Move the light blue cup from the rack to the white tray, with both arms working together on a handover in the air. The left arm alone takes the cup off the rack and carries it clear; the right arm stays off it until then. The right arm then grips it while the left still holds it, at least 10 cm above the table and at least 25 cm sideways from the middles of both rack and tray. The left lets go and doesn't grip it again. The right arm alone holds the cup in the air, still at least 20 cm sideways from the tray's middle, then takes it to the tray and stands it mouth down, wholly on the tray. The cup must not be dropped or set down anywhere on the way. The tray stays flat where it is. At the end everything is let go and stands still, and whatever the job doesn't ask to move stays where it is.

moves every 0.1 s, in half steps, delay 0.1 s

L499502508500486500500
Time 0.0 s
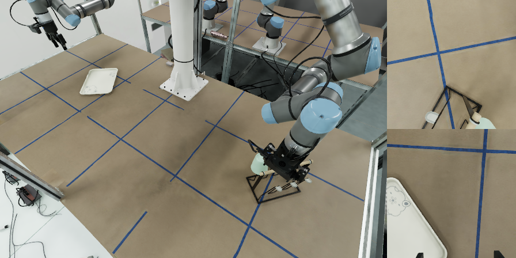C551 R273668553502600495413504548088 L575661327499600501428499570088

L499502518500474500500
L498504531500454500500
L497504542500440500500
L496504548500430500500
L497506552499426498500
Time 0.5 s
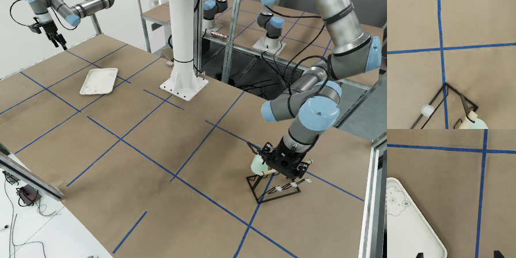C551 R273668553502600495413504548088 L575662330499600501418499557088

L495506554499422498500
L496506555499422498500
L495506556499420498500
L495506556500420500500
L495504556500420500500
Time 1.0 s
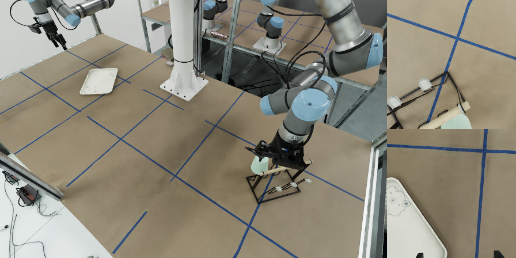C551 R273668553502600495413504548088 L575663338500600500402500520088

L496504555500420500500
L496504555500420500500
L496506555499420498500
L496506555499420498500
L495506556499420498500
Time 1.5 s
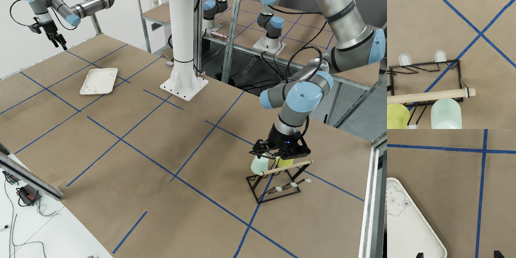C551 R273668553502600495413504548088 L574664346500600500403500478088

L495506556500420500500
L495506556500420500500
L496504551500428500500
L496504545500436500500
L498502531500454500500
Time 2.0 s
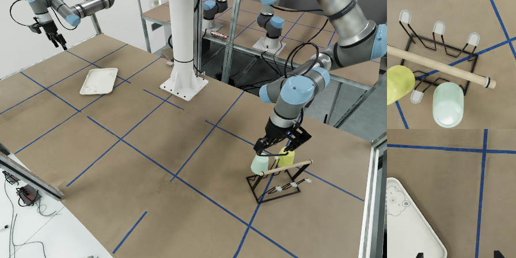C551 R273668553502600495413504548088 L574665355501600500420501440088

L497502520500470500500
L498500511500484500500
L499500506500492500500
hold
hold
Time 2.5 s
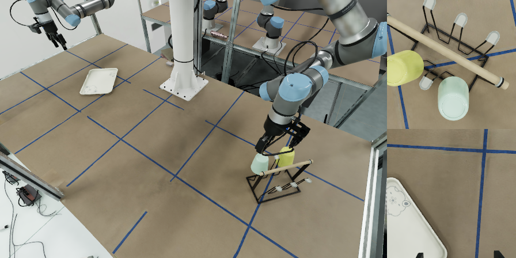C551 R273668553502600495413504548088 L573665358501600500430501428088

hold
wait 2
L503512498
L509524496
L516558491500496500500
L523590488498494501500
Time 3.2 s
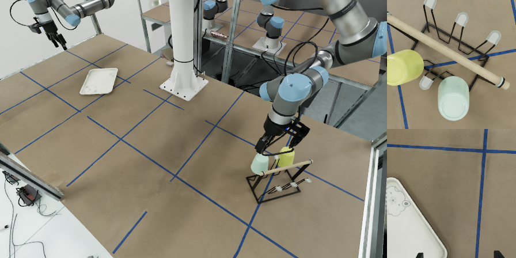C551 R273668553502600495413504548088 L574666358500600500431501428088

L522608489498492501500
L518616491498494501500
L514608495
L509596498
L507578500
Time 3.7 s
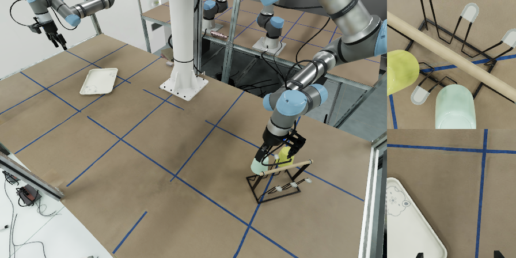C551 R273668553502600495413504548088 L576681356500600499433500426088

L504562499
L504540499500500500460
L503522500502500499460
L502508499500500500460
L500500500
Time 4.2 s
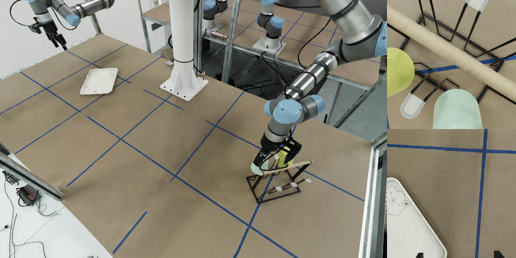C551 R273668553502600495413504548088 L577689356500600500433500426083

L499498498500500500460
L499498498500500500460
L499498498500500500460
L499498498500500500460
L499498498500500500460
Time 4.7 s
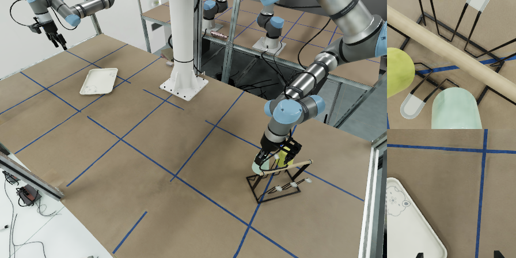C551 R273668553502600495413504548088 L577689356500600500433500426060

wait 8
R510500493497498500500 L501490502
R520500487497496500500 L501478502
R552498466490490500500 L501454502
R579498449486486498500 L503436500
R620496423479478498500 L503406500
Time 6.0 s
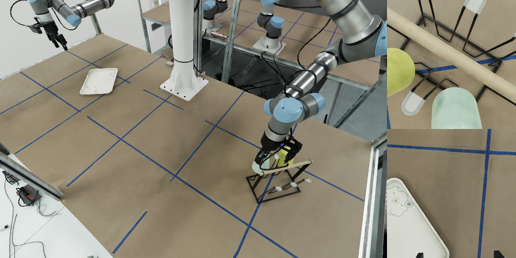C551 R275668552502600493412505547088 L576686356500600500433500426060

R653494403473472498500 L503382500
R679492386468466497500 L487352510
R697492376463464498500 L470330517
R707490370462462496500 L426350541501502502490
R713490368460462497500 L388378564502502503490
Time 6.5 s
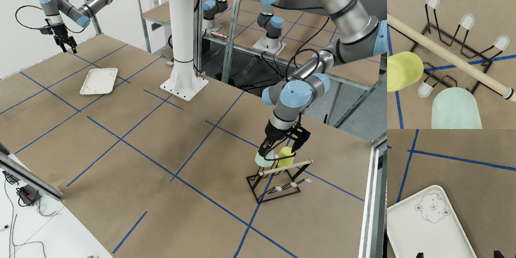C551 R297667537505598480406511532088 L575668357500600500433500426060

R717490366462462496500 L354420582505504504490
R718490367462462496500 L332452596505504504490
R718488364461460494500 L318476604505504504490
R720488363459460496500 L310488607505504504490
R720488363459460496500 L309496608505506504490
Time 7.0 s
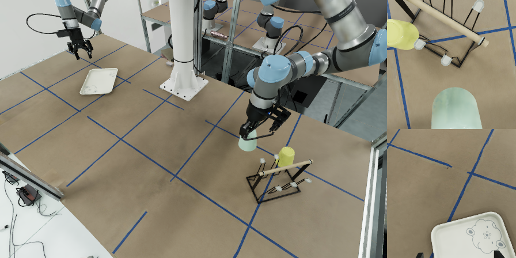C551 R329666516512592463402517510088 L553656368498600502432500427060

R720488363459460496500 L307498609505506504490
R718488364459462496500 L305500610506506505490
R719486366461462494500 L305500610505506506490
R718488364462462496500 L305500610505506506490
R717490366462462496500 L304500609505506506490
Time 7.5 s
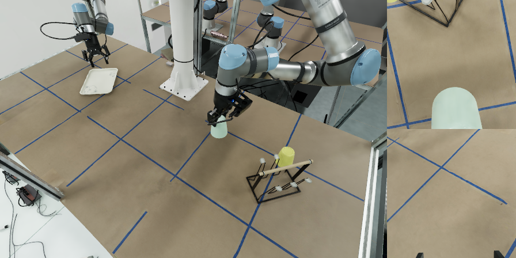C551 R362665495523582448403518485088 L524655384496600504429500429060

R715490364460460497500 L304500609506506505490
R714492362460460497500 L304500609505506504490
R712492359460460497500 L304502609505506504490
R712494356460462497500 L305502610505506504490
R707496353460462497500 L305502610505506504490
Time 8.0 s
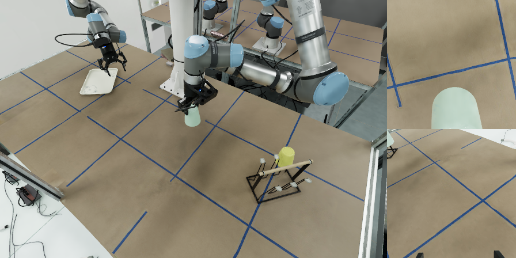C551 R393664474536570439408514462088 L494655400493600507427500431060

R706496351460462497500 L307502609505506504490
R689498356463464498500 L318500604505504504490
R676500361466466498500 L327500596504504502490
R648502377470470497500 L351500584
R625504394476474498500 L372500573
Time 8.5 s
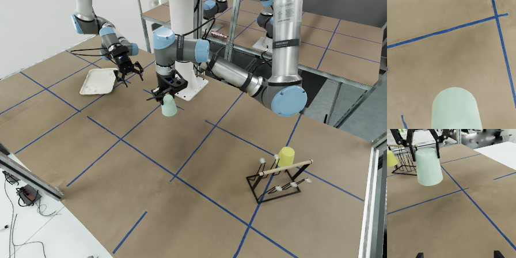C551 R423664452549557434418506443088 L466655416492599510425500434060

R593502418482480499500 L403500555501502502490
R569502439486486498500 L428502541
R543500460492490499500 L455502526
R526500478494494499500 L473502518
R514500489 L486502511
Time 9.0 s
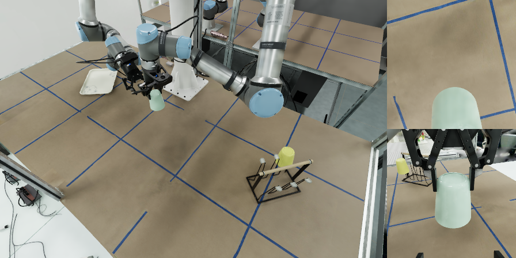C551 R436665440556551434424501435088 L452655424491599510425500434060

R508500494 L492502506
R505500496 L497502502
hold
hold
hold
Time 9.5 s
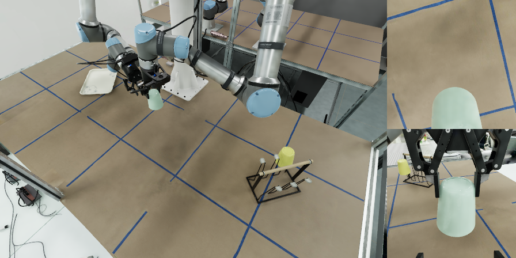C551 R437665439557550435424500435088 L450655425491599511425500434060

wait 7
R505500494
R512500486
R529500466500500497500
R546504448501500494500
R558504434500500493500
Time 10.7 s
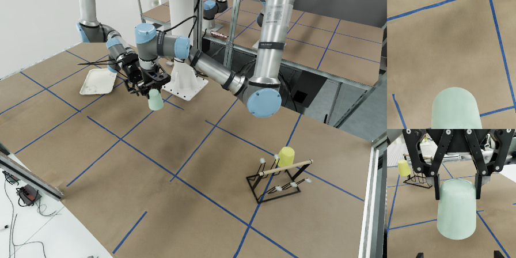C551 R439665438557550435425500434088 L450655424491599511425500434060

R568502424500500493500
R563502428
R558500434
R550500443
R544500449
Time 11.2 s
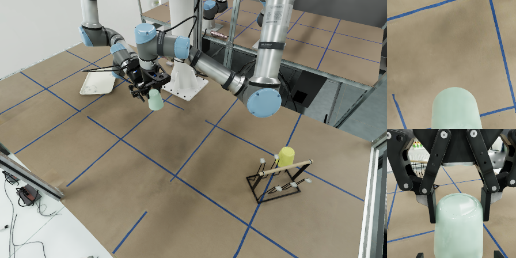C551 R448665427558548435425502434088 L450655424491599511425500434060

R538500457
R531500464
R520498477500500500460
R510496487500500500460
R504496495500500500460
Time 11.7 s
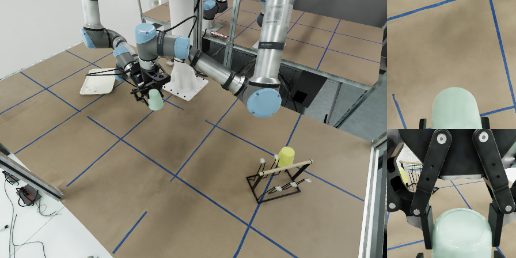C551 R453665421559548435425503434088 L450655424491599511425500434060

hold
R499500498500500500460
R503500500500500500460
R503500500500500500460
R503500500500500500460
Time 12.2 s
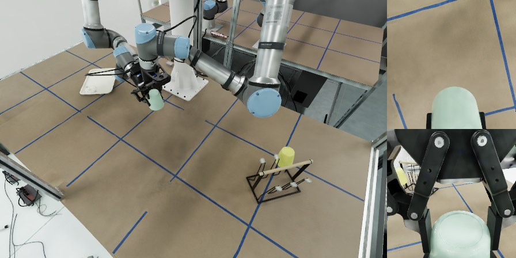C551 R453665421558548434424503435072 L451655424491599511425500434060

hold
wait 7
L498500501500500500528
L498500501500500500528
L498500501500500500528
L498500501500500500527
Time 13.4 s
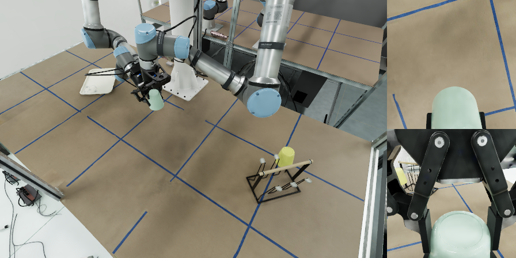C551 R453665421558548434424502435072 L451655424491599511425500434061

L500500500500500500527
L500500500500500500511
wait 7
L500490500
L500480500
R490502507 L502448499
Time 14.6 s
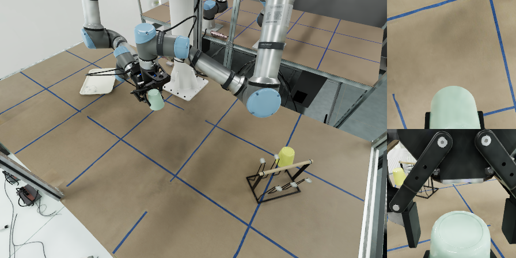C551 R454665421558548434424503435072 L450655425491599511425500434088

R482504516 L502418496
R456510538 L522402473
R431518559 L541394452
R399524588 L564410425
R373528610500504500490 L581428407
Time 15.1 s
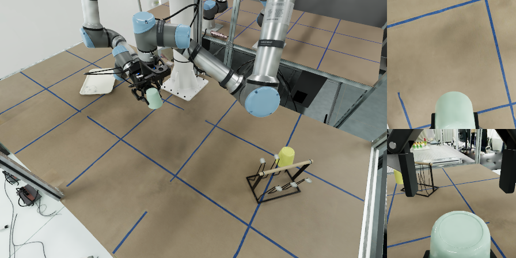C551 R448666426558548435425503434072 L453643421491599511425501434088

R354532629500508500490 L582448406
R341534639500514500490 L580464410
R333536644501520502490 L563474428
R331536648501524502490 L548482444
R333538650501528502490 L531488464
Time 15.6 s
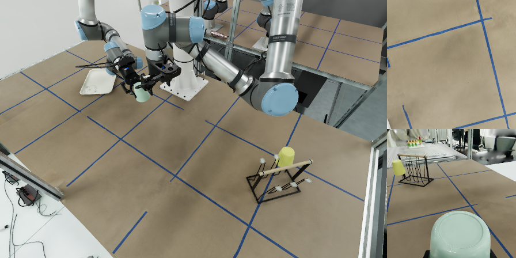C551 R428671443555548432421502438072 L464636409491599511425500434088

R331538651501530502490 L519494478
R331536651501532502490 L512496489
R331536651501534502490 L505498494
R331536651501536502490 L505498496
R331536651501538502490
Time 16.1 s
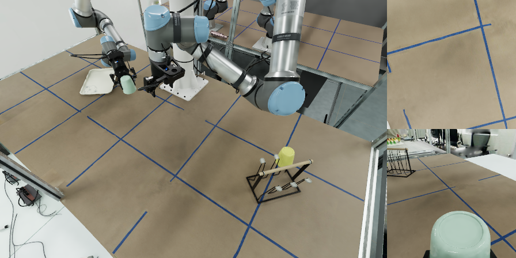C551 R403677466543549424413502452072 L466636406491599511425500434088

R328536651501538502490
R328534651500538503490
R327534652500538503490
R327534652500536503490
R327534652501536502490
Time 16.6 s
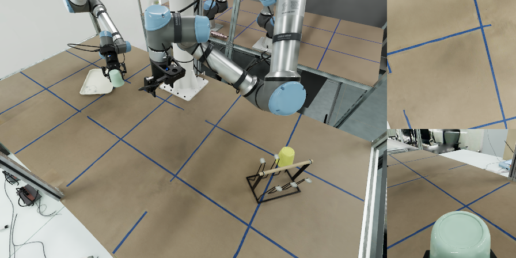C551 R378682489527550417405501470071 L467635406491599511425500434088

R327534652501534502490
R327536652501532502490
R327536652501530502490
R328538654501528502490
R328538654500526503490
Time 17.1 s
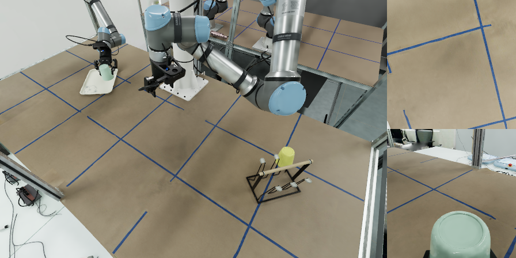C551 R352688511512550414401501487071 L467635406491599511425500434088

R335556646498518501490
R343572637498512501490
R371592611500508500490
R399608588
R430606560
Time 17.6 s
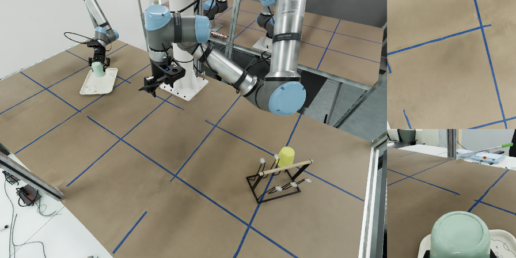C551 R329698532504550413400500496071 L467635406491599511425500434088

R459600536
R477582520
R487568510
R494550505
R497538502
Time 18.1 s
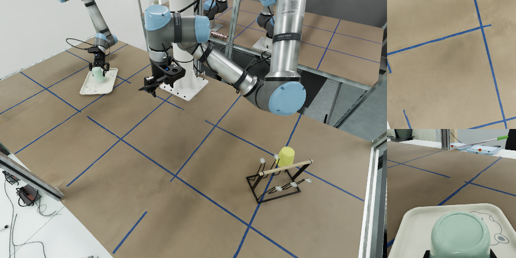C551 R323712538503550414400500497071 L467635406491599511425500434088

R497524502
R498514501
R498508501
hold
hold
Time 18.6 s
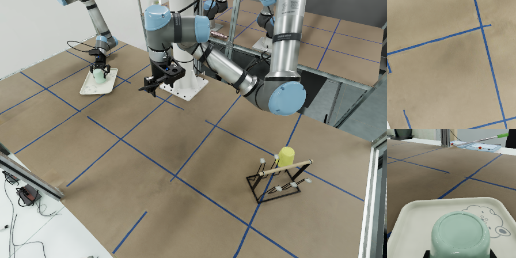C551 R322716538503550414400500497071 L467635406491599511425500434088

hold
hold
hold
R500498500500500500517
R500498500500500500517
R500498500500500500517
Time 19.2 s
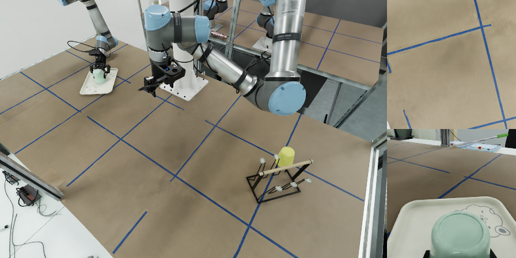C551 R322716538503550413400500497071 L467635406491599511425500434088

R500498500500500500517
R498500501500500500517
hold
hold
hold
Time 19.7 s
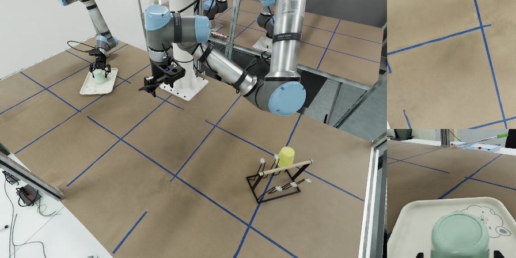C551 R322716538503550413400500497088 L467635406491599511425500434088

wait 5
R500494507
R499490516
R500474540500490500500
R501462562500482500500
R501436582500464500500
R502416593500450500500
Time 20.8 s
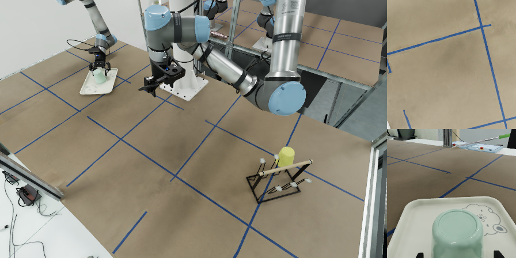C551 R322713544507550414400500492088 L467635406491599511425500434088

R502400586500446500500
R503392575500446500500
R502406556500458500500
R502422539500468500500
R502448523499480498500
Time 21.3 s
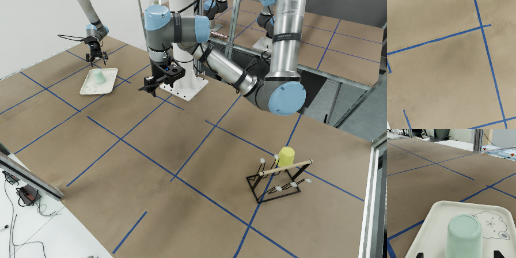C551 R322700555527550418405500469088 L467635406491599511425500434088

R501468512499490498500
R502484506
R501492502
R501496502
hold
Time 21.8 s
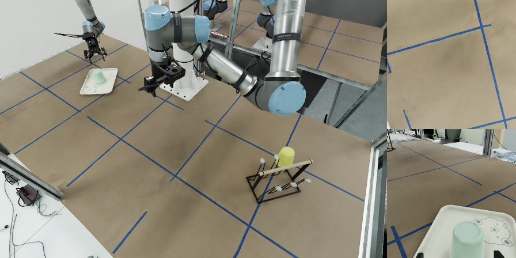C551 R322695557532550420407501463088 L467635406491599511425500434088

hold
hold
hold
hold
hold
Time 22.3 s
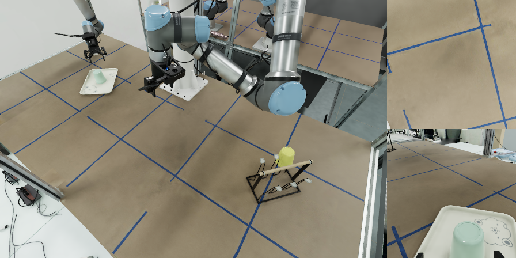C551 R322694557533550420407501463088 L467635406491599511425500434088

hold
hold
hold
hold
hold
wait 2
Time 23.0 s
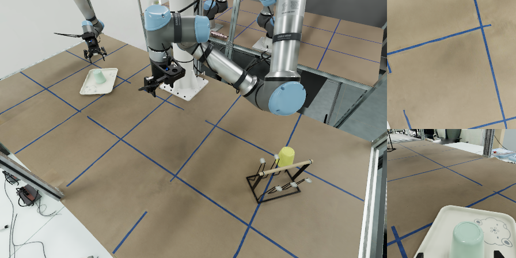C551 R322694557533550420407501463088 L467635406491599511425500434088

hold
hold
hold
hold
